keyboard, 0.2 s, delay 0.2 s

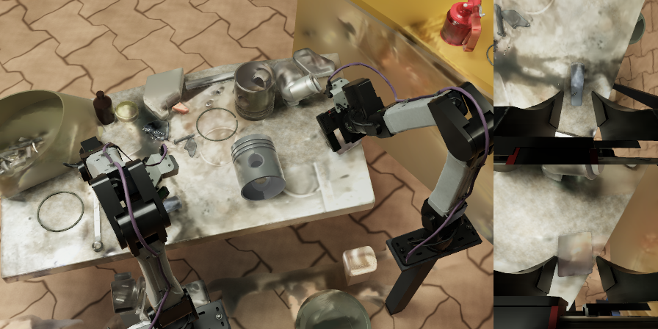R 258 1251 919, -30 76 58, 83 -9 54, 87. L -212 1227 694, 57 77 29, 47 -2 -88, 60. Camera 1273, 1 84 55, 100 -1 0

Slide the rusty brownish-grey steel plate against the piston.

R> d1 f1 w1 k1 j1 L> a1 f4 x3
